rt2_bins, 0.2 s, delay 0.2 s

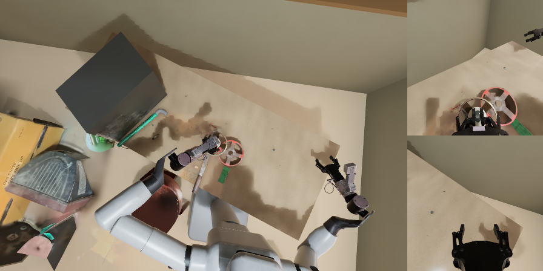R 465 -442 139, 76 29 -58, 37 -93 3, 71. L 465 152 193, 48 -58 -65, -77 -64 0, 11. Camera 367 196 1224, 12 2 -99, 15 -99 0

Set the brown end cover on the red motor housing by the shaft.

0 128 128 128 128 128 128 0 120 110 128 129 128 123 255
